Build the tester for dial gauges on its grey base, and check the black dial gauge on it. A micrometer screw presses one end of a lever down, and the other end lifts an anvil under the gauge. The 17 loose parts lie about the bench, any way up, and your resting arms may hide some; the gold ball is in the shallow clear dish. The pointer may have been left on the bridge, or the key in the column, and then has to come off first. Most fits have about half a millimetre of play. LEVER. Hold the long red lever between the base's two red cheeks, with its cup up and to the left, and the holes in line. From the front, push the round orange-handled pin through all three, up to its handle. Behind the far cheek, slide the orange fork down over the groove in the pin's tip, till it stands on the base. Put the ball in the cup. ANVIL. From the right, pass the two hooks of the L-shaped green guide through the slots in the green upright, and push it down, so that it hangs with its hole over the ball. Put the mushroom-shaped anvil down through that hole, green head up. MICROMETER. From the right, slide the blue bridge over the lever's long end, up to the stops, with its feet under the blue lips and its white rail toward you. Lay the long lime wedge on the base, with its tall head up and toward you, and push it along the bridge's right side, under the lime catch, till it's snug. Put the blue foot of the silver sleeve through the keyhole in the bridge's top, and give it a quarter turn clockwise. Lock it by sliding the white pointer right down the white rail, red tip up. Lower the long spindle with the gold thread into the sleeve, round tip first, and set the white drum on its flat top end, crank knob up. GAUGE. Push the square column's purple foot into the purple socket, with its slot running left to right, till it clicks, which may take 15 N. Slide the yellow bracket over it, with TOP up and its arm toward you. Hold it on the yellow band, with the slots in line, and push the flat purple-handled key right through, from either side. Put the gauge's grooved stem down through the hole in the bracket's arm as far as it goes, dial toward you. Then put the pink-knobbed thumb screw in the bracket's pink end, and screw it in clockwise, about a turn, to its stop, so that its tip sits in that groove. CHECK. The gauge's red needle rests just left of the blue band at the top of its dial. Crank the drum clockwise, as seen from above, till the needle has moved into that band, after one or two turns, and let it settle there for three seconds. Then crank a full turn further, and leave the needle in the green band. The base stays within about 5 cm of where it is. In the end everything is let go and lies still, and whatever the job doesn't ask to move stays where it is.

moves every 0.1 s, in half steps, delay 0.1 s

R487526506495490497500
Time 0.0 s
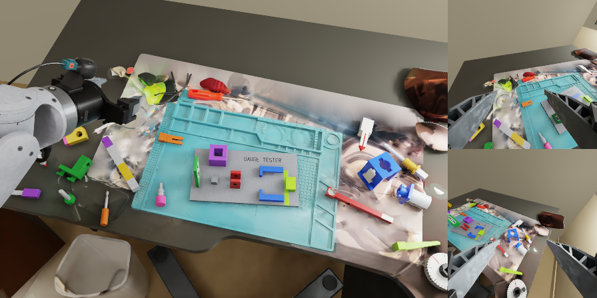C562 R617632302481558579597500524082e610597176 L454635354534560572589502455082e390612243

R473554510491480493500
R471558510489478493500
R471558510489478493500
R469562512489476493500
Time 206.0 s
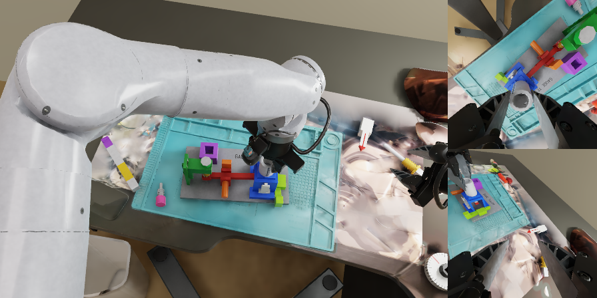C562 R587660328467571563572476565050e625587217 L524674334500600499433501574035e461573306

hold
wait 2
L500500500500500498514
L500500500500500498512
L500500500500500500510
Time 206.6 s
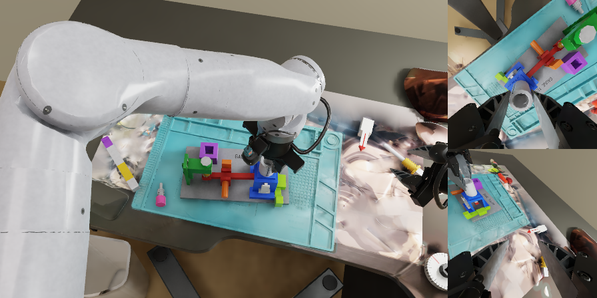C562 R587660328467571563572476565050e625587217 L524674335501600500433501574045e461573306

L501500496
hold
hold
hold
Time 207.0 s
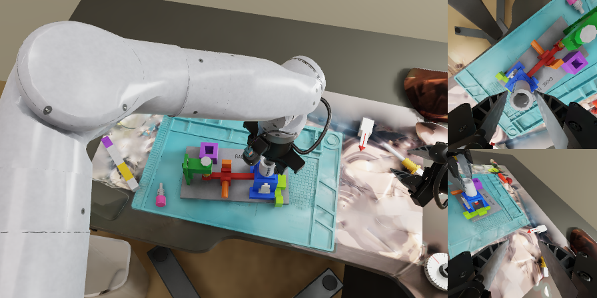C562 R587660328467571563572476565050e625587218 L524674334501600499433501574045e460572305

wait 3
R500514512503516504500 L498478500
R497528525503532508500 L498456500
R488540518499532508500 L475450508
R488540516499528508500 L453456512e464456487
R489532512499520506500 L451468513e468460486
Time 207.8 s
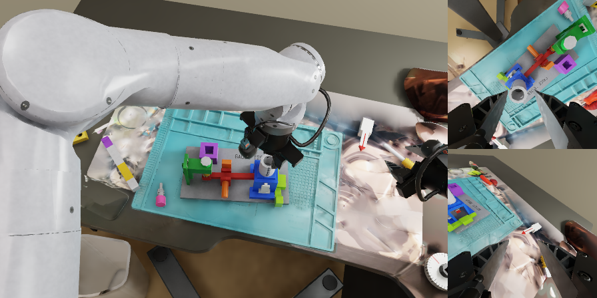C562 R587665334480567572587478545050e625585223 L520666335501600499433502574045e457567304

R491530509499520504500 L442484516
R492526513501522506500 L433496515
R490530514501522506500 L425500514
R493522507501514504500 L454498506e480478489
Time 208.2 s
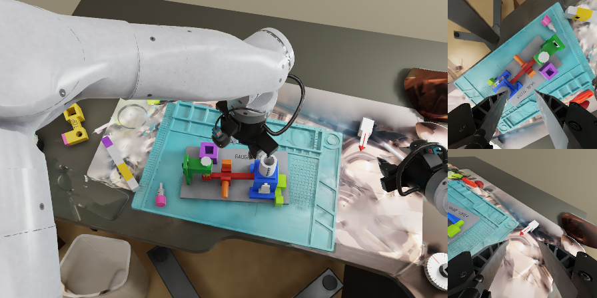C562 R587669338489565575594482529050e624584231 L507664338500600500433501574045e448563302

R491522507499514504500 L453498509e484472486
R496522515501522506500 L437496515
R492526517501522506500 L424500517
R495522507498512502500 L454500506
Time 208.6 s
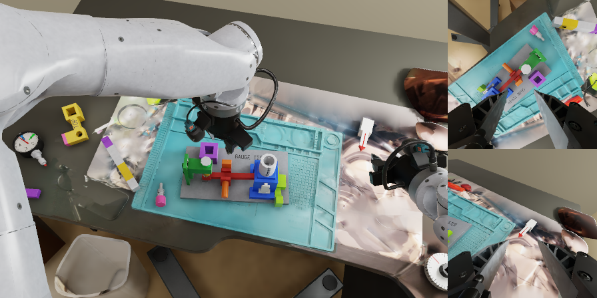C562 R586673340497564577598485516050e623585238 L496663341500600500433501575045e442560300

R495522509500514502500 L455500508e486480488
R498522514501522506500 L441498512e481478482
R492528515501522506500 L422498519
R495520511501514504500 L453498509
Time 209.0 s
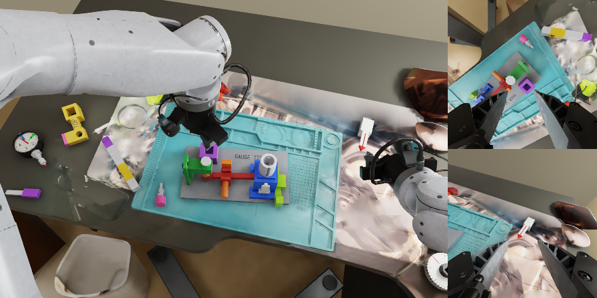C562 R586676343506563577599488502050e620586245 L485663344500600500433500575045e436558297

R493522509499514504500 L454500506
R498522514501522506500 L443498510e488478484
R492526517503524506500 L427498514e489472481
R493522509500514502500 L447496513
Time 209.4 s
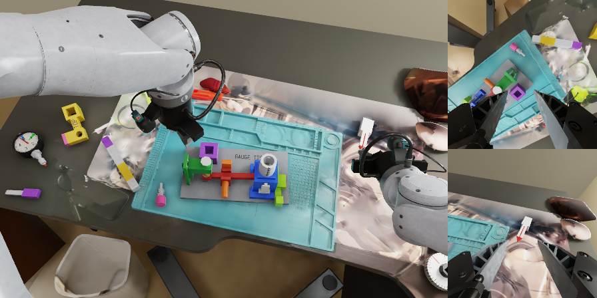C562 R585680346515562577599491488050e617589252 L474663345501600499434501575045e431557294

R493522509499514504500 L451498513
R500522516501522506500 L441498514e496484488
R495526519503524506500 L426498518e500478486
R493520511501514504500 L447496513
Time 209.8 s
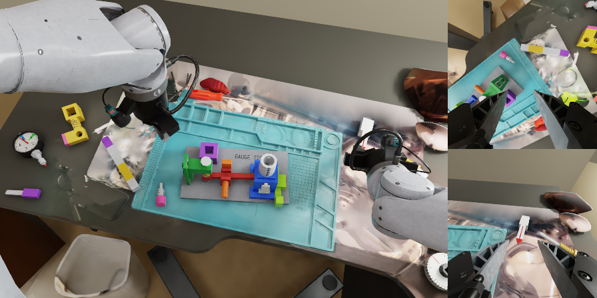C562 R585683349524562575596495474050e614593259 L463662348501600499433502575045e430554292

R493520509501514504500 L451498513
R498522514501522506500 L441498514e505486493
R492528517501524506500 L424498517e507484493
R493518511501514504500 L447496511
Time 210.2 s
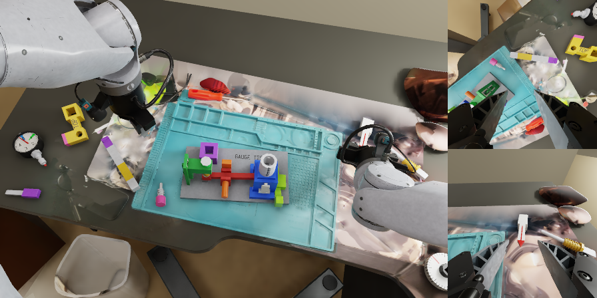C562 R584687352532562572592498461050e610596263 L452662351501600499433502575045e429552291

R494510503 L451498511
R502504500 L441498514
L428498516e498502500
L451498511e506498501
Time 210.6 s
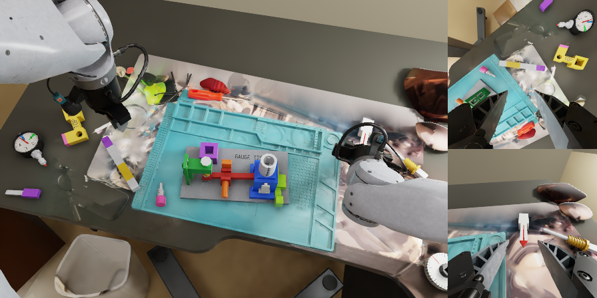C562 R584688352532563571591499459050e608598265 L441662353501600499433502574045e429552290

L459498510
L465498509
L463500507
L470502504
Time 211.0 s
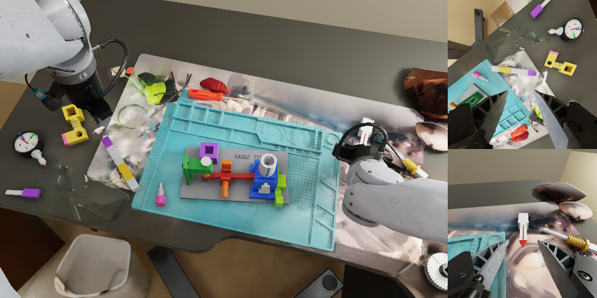C562 R584688352532563571591499459050e608598265 L434661355501600499433501574045e429552290

L476502503
L480502503
L484502502
L486502502
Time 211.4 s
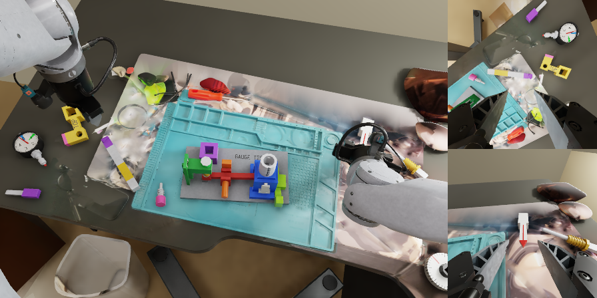C562 R584688352532563571591499459050e608598265 L430661356501600499433501574045e428553290

L488502502
L488502502
L488502500
L490500499
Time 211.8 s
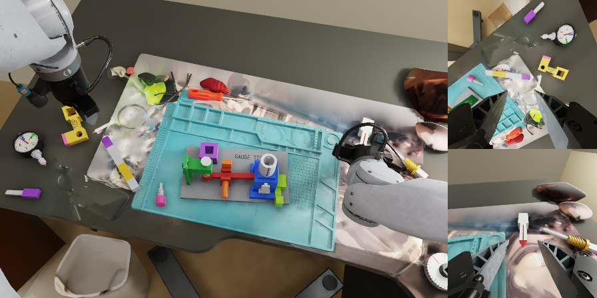C562 R584688352532563571591499459050e608598265 L428661357501600499433501574045e427553290

L494500499
hold
hold
hold
R503510510500500498486
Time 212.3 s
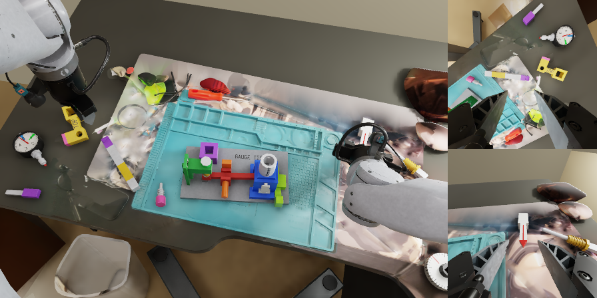C562 R584688352532563571591499459050e608599266 L427661357501600499433501574045e427554290

R507520519500498498486
R507522519498498500492
R506514511
R503510510
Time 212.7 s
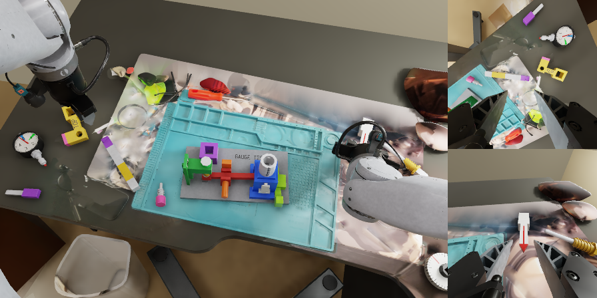C562 R585692356532563571592499460036e606600267 L427661357501600499433501574045e427554290

R503510510
R503510510
R503508508
R503508506
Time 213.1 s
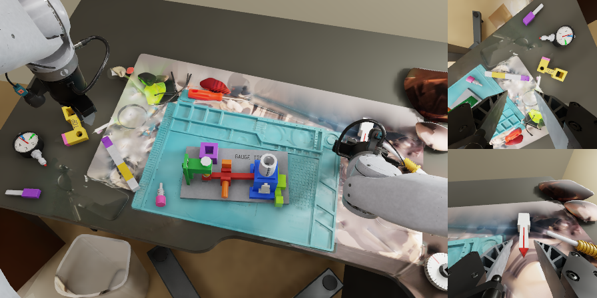C562 R586693357532563571592499460036e605601268 L427661357501600499433501574045e427554290

R503508506
R503508508
R503506506
R500504502500500498463
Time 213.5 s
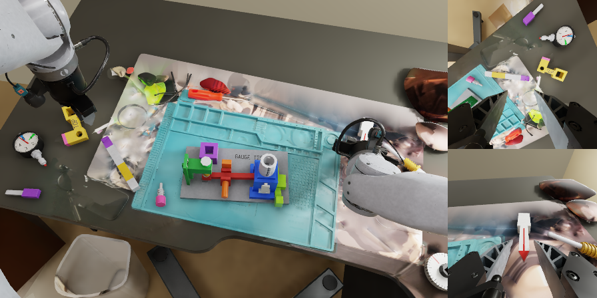C562 R586695359532563571592499460036e605602268 L427661357501600499433501574045e427554290

R500502500500500498463
R500500500500500500477
R502500500500500500485
R502500500500500500485
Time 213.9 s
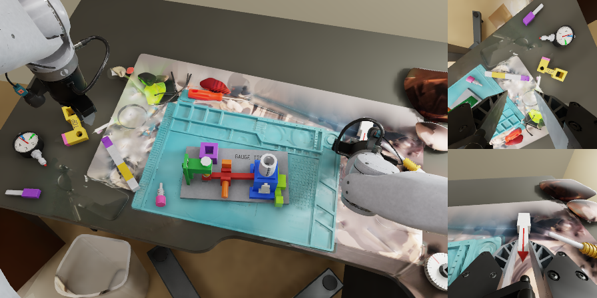C562 R586695359532563571592499460016e605601268 L427661357501600499433501574045e427554290

R500500500500500500485
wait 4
R497472494499496496490
R495442491497494494490
R483440480492484487490
R474452469489476479490
R468466458487472478490
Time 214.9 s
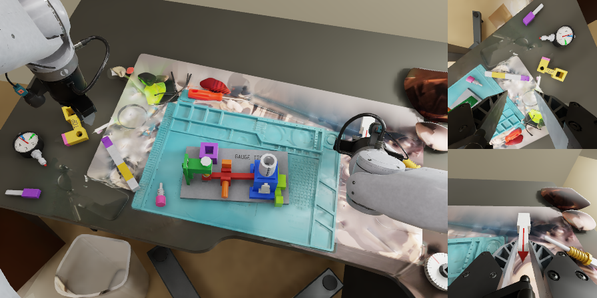C562 R583686354531564570595487470016e607595267 L427661357501600499433501574045e427554290

R468466460487472478490
R470468460487474476490
R468468460487472476490
R466468460487472478490e509476489
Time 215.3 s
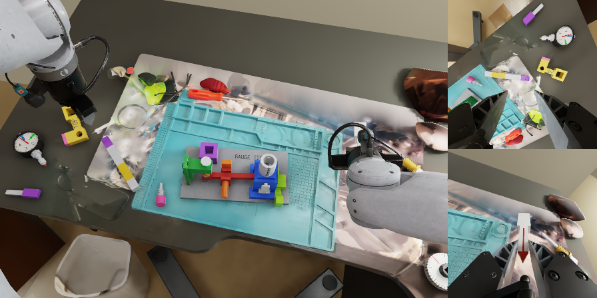C562 R577680345528567569595468492016e609589265 L427661357501600499433501574045e427554290

R466468460487472478490e509476489
R466470460487472478490
R466468460487472478490
R469470462487472478490
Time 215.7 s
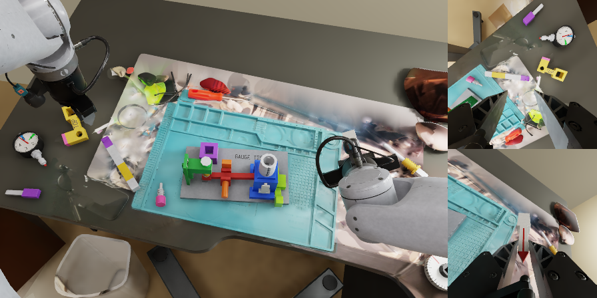C562 R571675337526569567587453514016e609583264 L427661357501600499433501574045e427554290

R467470466489472477490
R468476474489470477490
R469480482489468477490
R472482486489468477490
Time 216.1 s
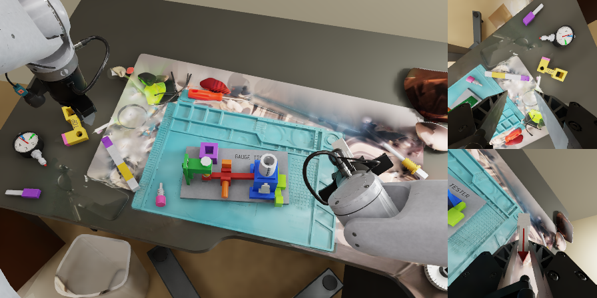C562 R565671331524572566573442536016e608577265 L427661357501600499433501574045e427554290

R470484488489470477490
R470484488489470477490
R470484488489468479490e485476508
R472484486489468479490e483472506
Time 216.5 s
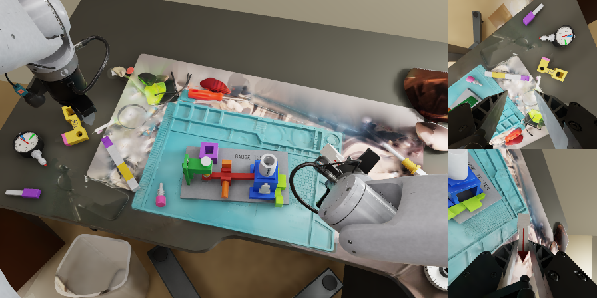C562 R560668328521574564553436556016e604571267 L427661357501600499433501574045e427554290

R472484486489470479490
R472484488491468477490
R472484488491468477490
R472484486489468477490e446438516
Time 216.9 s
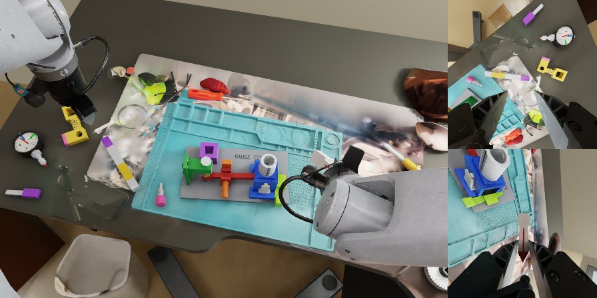C562 R554666325519576562530435570016e599564269 L427661357501600499433501574045e427554290

R472484488489468477490e433428515
R475480491492466475490
R474480489493466477490
R474484485491466479490e431438499
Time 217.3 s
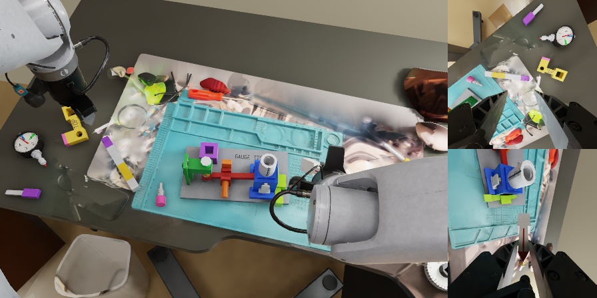C562 R549663322516578560503439579016e588553271 L427661357501600499433501574045e427554290

R476484485493468479490e419432495
R478480489495466476490
R476482487493466477490
R476484487491466479490e427450482
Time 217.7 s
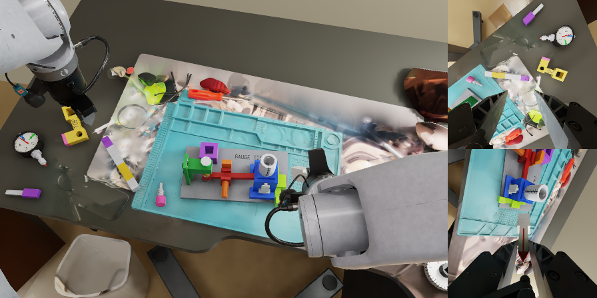C562 R544661319514580559476445580016e575543270 L427661357501600499433501574045e427554290

R474484487491466479490e422450478
R480482489495466476490
R478484487493466477490
R474486489493466479490
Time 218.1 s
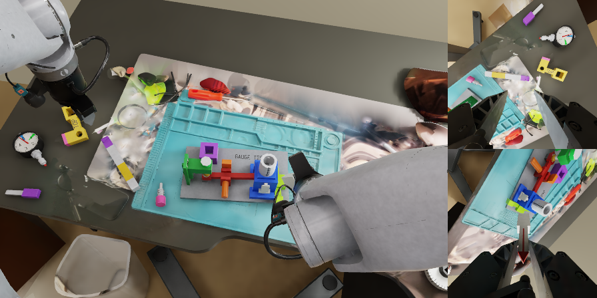C562 R538658316511582556450456575016e563535266 L427661357501600499433501574045e427554290

R475486495493466479490
R478490503493466481490
R480492513495466480490
R482496517497466480490
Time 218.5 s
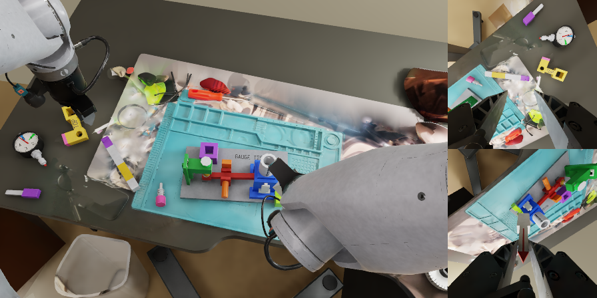C562 R533657315509584554427468561016e553532262 L427661357501600499433501574045e427554290

R482500517497466480490
R484500516495468480490
R484500516495468480490e480502499
R484498518495466480490e488504502
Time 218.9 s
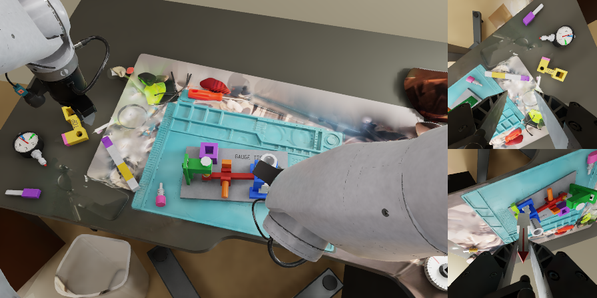C562 R529657319507584553411481541016e545531261 L427661357501600499433501574045e427554290

R478502515494466483490
R478500515494466483490
R482500517496468482490
R494498513499482490490e509504509
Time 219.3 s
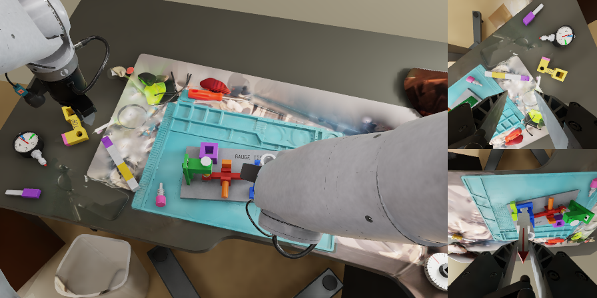C562 R524657321504586550402494518016e543532261 L427661357501600499433501574045e427554290

R497504508499490494490e523508517
R492512503497492496490
R492512503497490496490
R494510503497490494490
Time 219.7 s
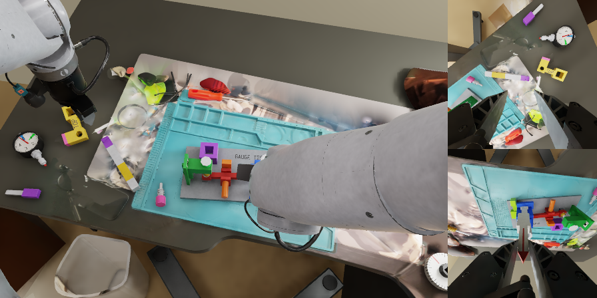C562 R523659322504587550401498511016e544533263 L427661357501600499433501574045e427554290

R499510504499492494490e514510516
R499510504499494496490e521512519
R492512501498494498490
R494506501
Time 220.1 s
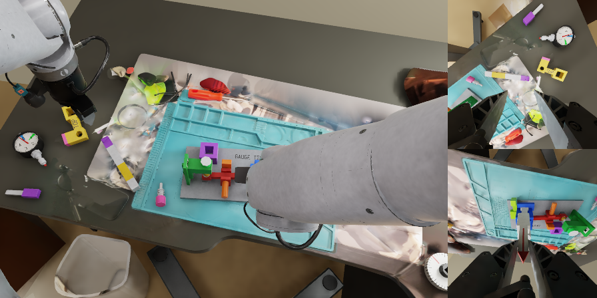C562 R522661323504587549400501506016e545535266 L427661357501600499433501574045e427554290

Re509504507
Re513502506
hold
hold
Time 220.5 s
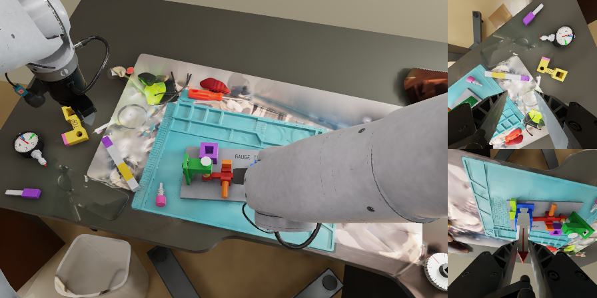C562 R522661323504587549400502505016e546536267 L427661357501600499433501574045e427554290

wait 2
R500504500
R500508500500498502490
R500512498
R504512497
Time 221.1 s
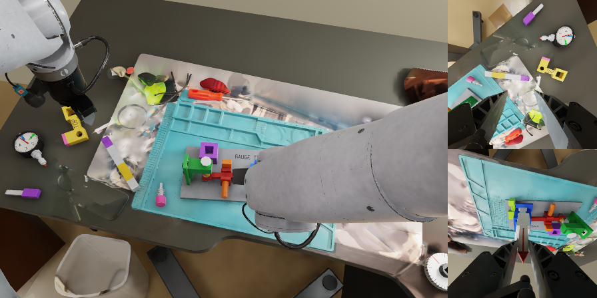C562 R522662323503587550400501504016e546537268 L427661357501600499433501574045e427554290

R504512497e520512515
R502512498e523512517
R498512498
R500512500
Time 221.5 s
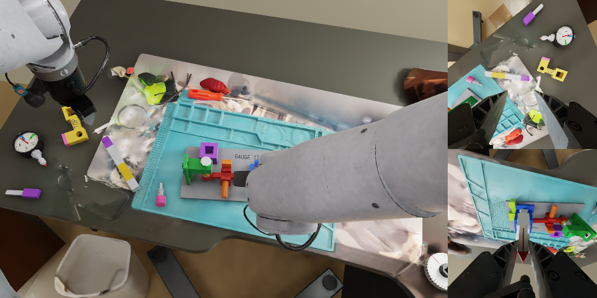C562 R522664323503587550400501504016e548539270 L427661357501600499433501574045e427554290

R500512500
R500512500
R500514498
R500510498e512510511
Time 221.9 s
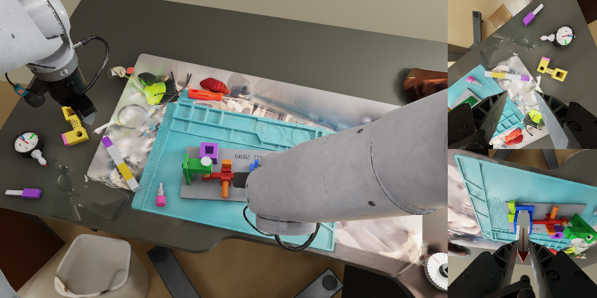C562 R522666323503587549400501504016e548540271 L427661357501600499433501574045e427554290

R500510498e514510512
R500512500
R500512500
R500510498
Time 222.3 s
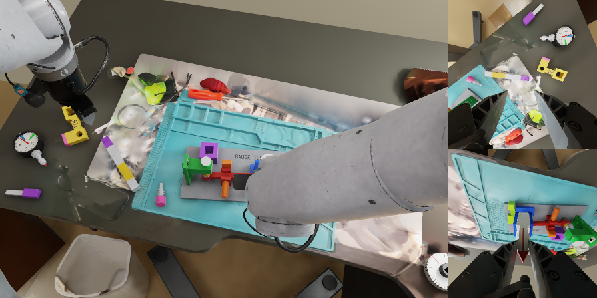C562 R522668323503587549400501504016e549542273 L427661357501600499433501574045e427554290

R500510498
R500512498
R500512500
R500510500e512510511
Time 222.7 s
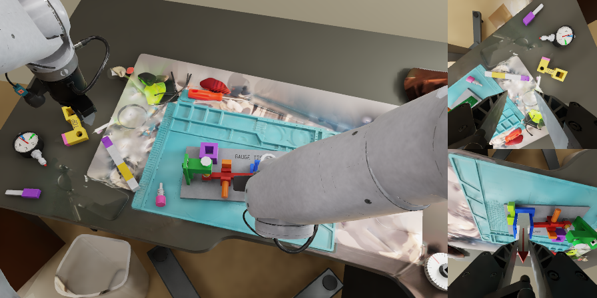C562 R522670323503587549400501504016e549543274 L427661357501600499433501574045e427554290

R500510498e514512510
R500510498
R500512498
R500510500
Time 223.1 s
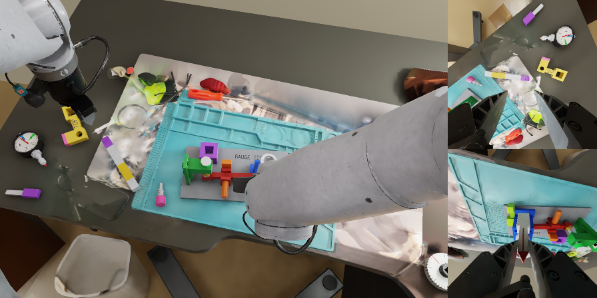C562 R522671323503587549400501504016e550545276 L427661357501600499433501574045e427554290

R500506500
R500504498
R500500500
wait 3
R500500500500500500514
R500500500500500500512
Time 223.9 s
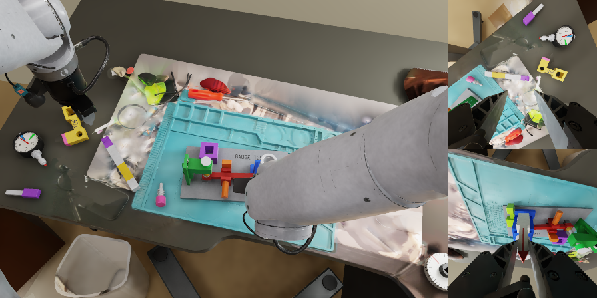C562 R522672323503587549400501504017e550545276 L427661357501600499433501574045e427554290

R500500500500500500510
hold
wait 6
R500480488
R499460476
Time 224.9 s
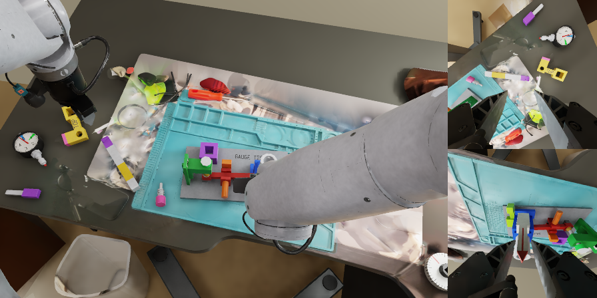C562 R522671323503587549400501504027e551543274 L427661357501600499433501574045e427554290

R516444472502496500500
R537438473502492502500
R561460490504490501500
R574484508504490501500
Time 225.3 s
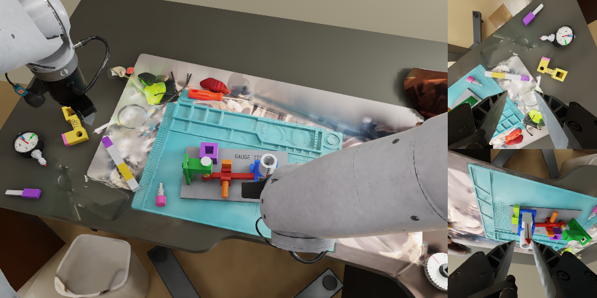C562 R528661318499586551400500498027e557537268 L427661357501600499433501574045e427554290

R580500509502490500500e552492485
R553500505e539498491
R551502503502496502500
R560502508504488501500
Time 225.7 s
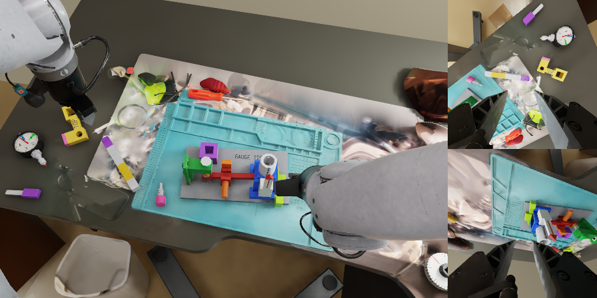C562 R539661320495585553400500490027e565535264 L427661357501600499433501574045e427554290

R580504507502490502500
R553502505
R553506507502496500509
R560510510504488501509
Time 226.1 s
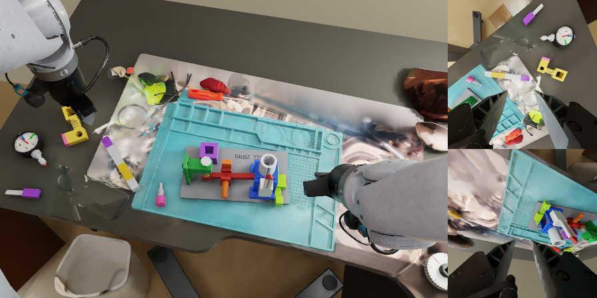C562 R550661322490584554401499483030e571535263 L427661357501600499433501574045e427554290

R578516509502490502505
R553512507
R551514507502496500512
R558520508504488501512
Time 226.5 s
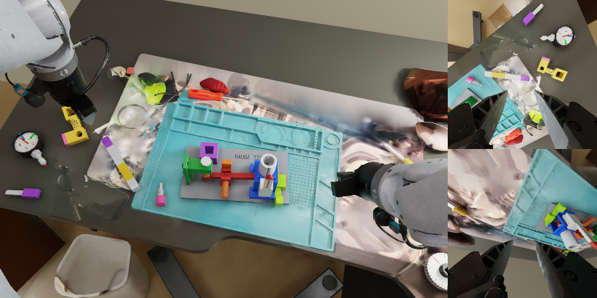C562 R562664324486583554403499476040e576537263 L427661357501600499433501574045e427554290

R576524510502490500507e549528505
R551518505e536520501
R549516505502496502500
R557520506503488504500
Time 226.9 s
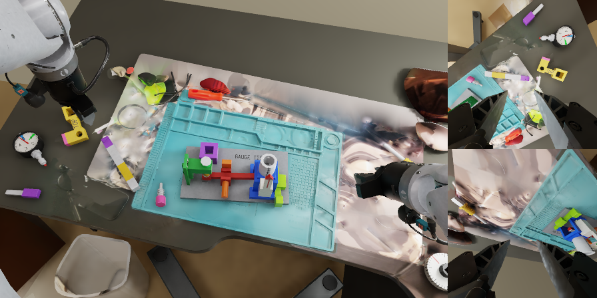C562 R572667325481582555405499469046e582541264 L427661357501600499433501574045e427554290

R578524509502490502500
R551516507
R551518505502496500500
R558522508502488502500
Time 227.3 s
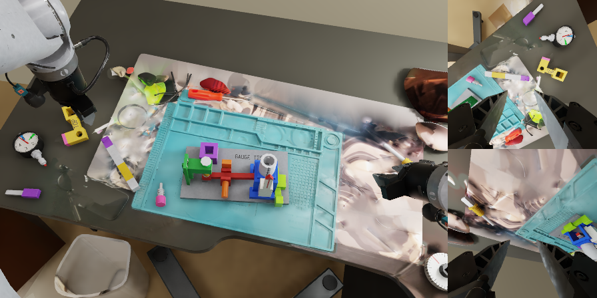C562 R583670327476580555407499462046e588546265 L427661357501600499433501574045e427554290

R576528508502490500500
R551520505
R547526504502494500500e536534497
R553532507502490502500e544548498
